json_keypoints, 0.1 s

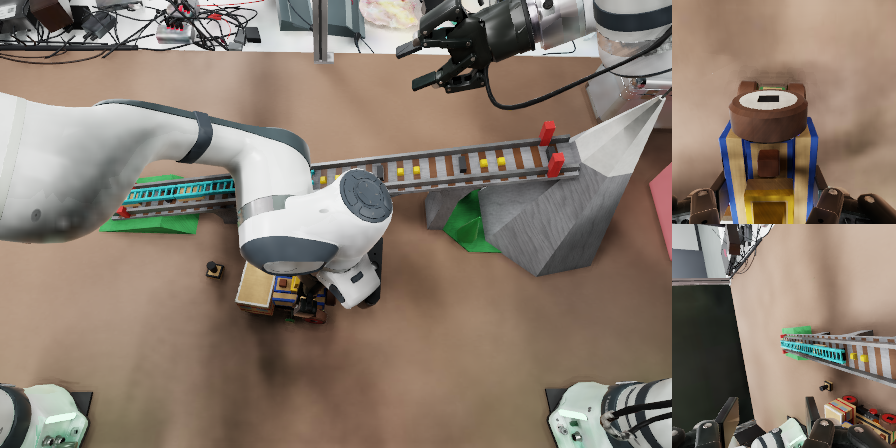R 480 -131 416, 6 84 -54, -15 -53 -83, 58. L 226 40 126, -1 26 -97, -99 10 3, 64. Camera -1 -5 847, 45 -3 -89, 0 -100 3
{"right": {"points": [473.6, -231.5, 481.1, 486.1, -110.4, 448.2, 474.7, -151.7, 383.4]}, "left": {"points": [226.5, 9.0, 241.8, 184.2, 44.4, 127.2, 267.5, 36.0, 124.5]}}

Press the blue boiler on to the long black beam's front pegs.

{"right": {"points": [473.6, -231.5, 481.1, 486.1, -110.4, 448.2, 474.7, -151.7, 383.5]}, "left": {"points": [224.0, 10.7, 239.9, 206.7, 44.0, 123.9, 249.7, 37.1, 123.6]}}
